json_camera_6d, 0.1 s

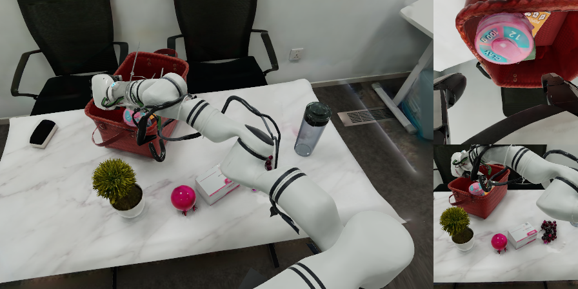R -254 -133 875, 31 -16 94, -92 -30 26, 88, tips 47 31 151, 47 147 164, 17 89 88, 0 92 82, -18 95 79. Camera 849, 0 -61 -79
{"arm": {"position": [-0.254, -0.133, 0.875], "rotation": [-0.238, 0.942, 0.238, -0.919, -0.297, 0.257], "gripper": 0.088, "thumb": [0.047, 0.031, 0.151], "index": [0.047, 0.147, 0.164], "middle": [0.017, 0.089, 0.088], "ring": [0.000, 0.092, 0.082], "little": [-0.018, 0.095, 0.079]}}

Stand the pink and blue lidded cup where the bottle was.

{"arm": {"position": [-0.256, -0.115, 0.896], "rotation": [-0.233, 0.941, 0.245, -0.920, -0.294, 0.257], "gripper": 0.093, "thumb": [0.047, 0.031, 0.152], "index": [0.047, 0.147, 0.164], "middle": [0.017, 0.089, 0.088], "ring": [0.000, 0.092, 0.082], "little": [-0.018, 0.095, 0.079]}}
